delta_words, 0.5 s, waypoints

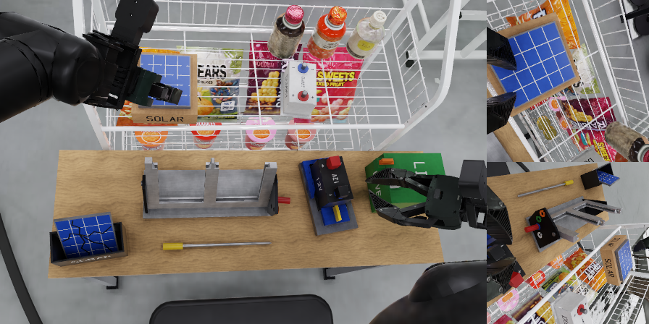R 360 754 214, -73 62 29, 38 1 93, 30. L -45 752 397, 33 86 38, 90 -17 -41, 30. Camera 854, 13 94 32, 99 -14 0

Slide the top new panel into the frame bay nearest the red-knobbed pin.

R right 0 open 1 L left 2 down 2 away 66 tipaway 4 ccw 16 tipleft 5 close 1
